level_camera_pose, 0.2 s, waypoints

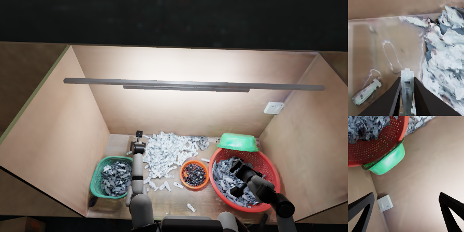R 332 817 366, 0 64 77, -85 -41 34, 89. L -217 1169 673, 3 83 55, 100 2 -8, 17. Camera 1234, 2 77 63, 100 -2 0
R583704342500564577415459534089 L446792418503583555600502492017

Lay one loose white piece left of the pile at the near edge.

L449790412508586551598502482000
